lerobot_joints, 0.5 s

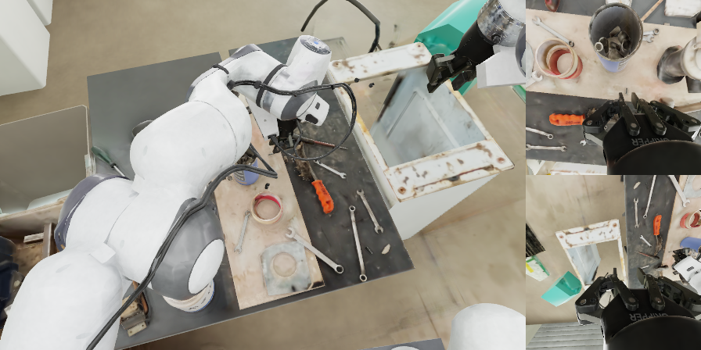R joints 83 -60 -69 -116 -59 96 26, 541 -423 335, 17 -1 -99, 1 100 -1, 49. L joints -29 56 -11 -63 18 108 32, 610 -88 60, -6 21 -98, 97 25 -1, 24. Camera 117 8 843, 46 -6 -89, -12 -99 0
{"right_j1.pos": 83.2, "right_j2.pos": -60.0, "right_j3.pos": -69.1, "right_j4.pos": -116.3, "right_j5.pos": -58.6, "right_j6.pos": 96.0, "right_j7.pos": 25.7, "right_grip.pos": 55, "left_j1.pos": -28.8, "left_j2.pos": 55.6, "left_j3.pos": -10.8, "left_j4.pos": -63.1, "left_j5.pos": 17.8, "left_j6.pos": 107.6, "left_j7.pos": 32.0, "left_grip.pos": 27}

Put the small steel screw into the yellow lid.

{"right_j1.pos": 83.2, "right_j2.pos": -60.0, "right_j3.pos": -69.1, "right_j4.pos": -116.3, "right_j5.pos": -58.6, "right_j6.pos": 96.0, "right_j7.pos": 25.7, "right_grip.pos": 54, "left_j1.pos": -28.8, "left_j2.pos": 58.2, "left_j3.pos": -10.7, "left_j4.pos": -60.0, "left_j5.pos": 17.9, "left_j6.pos": 107.8, "left_j7.pos": 33.9, "left_grip.pos": 34}
